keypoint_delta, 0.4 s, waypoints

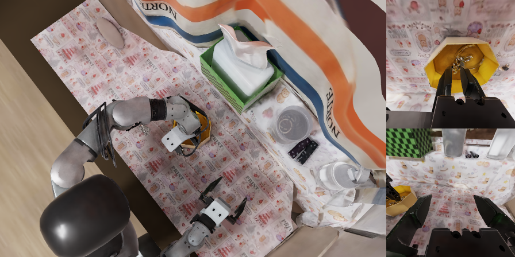R 110 950 3, 63 28 73, 76 0 -65, 82. L -4 1036 188, 4 100 5, -61 -1 79, 16. Camera 1072, 0 98 19, 100 0 0

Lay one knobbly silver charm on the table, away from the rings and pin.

R500500500 L504463495496501492502500510
